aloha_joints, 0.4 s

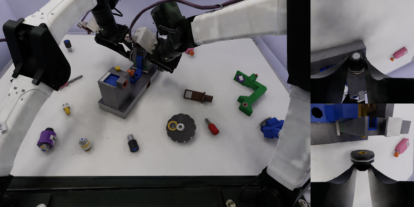R joints 32 109 77 -17 7 -41, 432 -92 83, 62 23 -76, 76 -41 50, 24. L joints -22 157 166 -80 3 -83, 514 57 85, 28 -15 -95, 83 -46 32, 33. Camera -85 -25 483, 64 -4 -76, -3 -100 3
[-0.381, 2.737, 2.897, -1.403, 0.045, -1.450, 0.37, 0.558, 1.902, 1.336, -0.301, 0.131, -0.714, 0.26]

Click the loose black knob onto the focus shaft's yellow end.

[-0.377, 2.503, 2.399, -1.094, 0.061, -1.471, 0.36, 0.558, 1.902, 1.336, -0.301, 0.131, -0.714, 0.00]
